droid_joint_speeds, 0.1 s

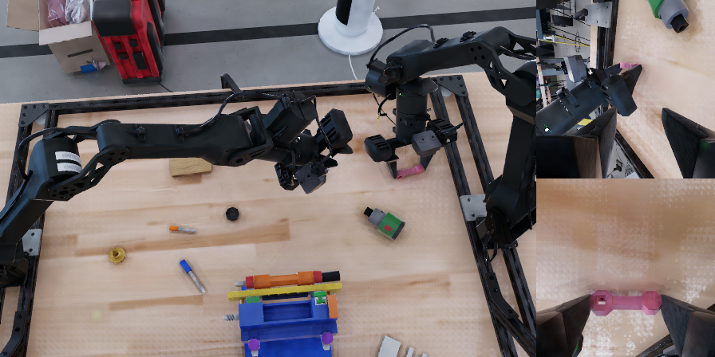R joints -59 111 59 -66 -10 -164, 158 -328 14, -48 -9 -87, 22 -98 -2, 62. L joints 14 136 106 -7 6 90, 147 -169 115, 11 -80 -59, -14 57 -81, 39. Camera -271 -10 904, 44 -3 -90, -8 -100 -1

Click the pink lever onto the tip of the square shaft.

[0.01, -0.23, 0.19, -0.41, -0.03, 0.08, 0.73, -0.24, -0.65, -0.39, -0.57, -0.64, -0.97, 0.50]
